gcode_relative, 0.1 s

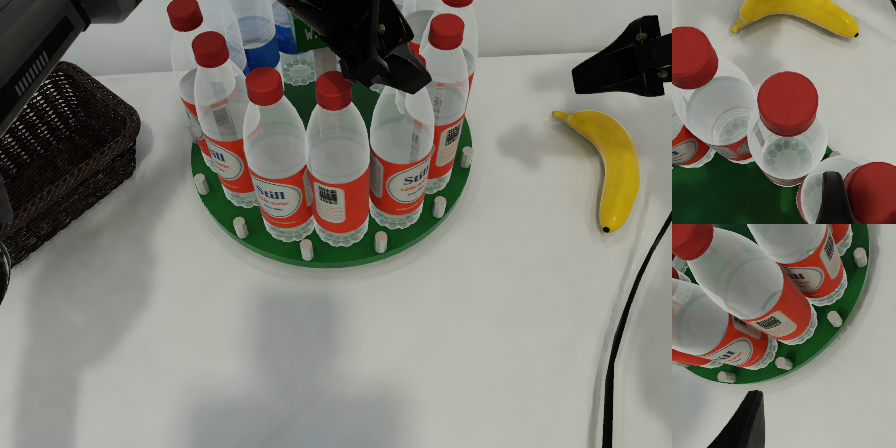R 349 -225 251, 43 52 -73, 43 -83 -34, 100. L 357 -38 271, 11 -63 -77, -99 -17 0, 46. Camera -8 10 587, 54 3 -84, -1 -100 -4

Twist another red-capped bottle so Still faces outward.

T2 G91 G1 X-4.1 Y10.9 Z1.3 A0.1 B-0.1 C0.1 S47.3
